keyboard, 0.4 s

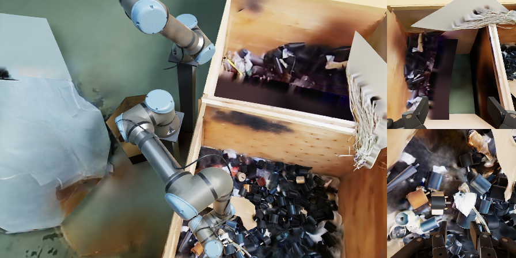R 125 1700 160, 13 97 18, 91 -19 36, 40. L 342 882 1094, 47 88 -11, -23 0 -97, 87. Camera 2229, 0 90 44, 100 0 0

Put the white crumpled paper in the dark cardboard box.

R> d17 f33 w2 i4 q22 l10
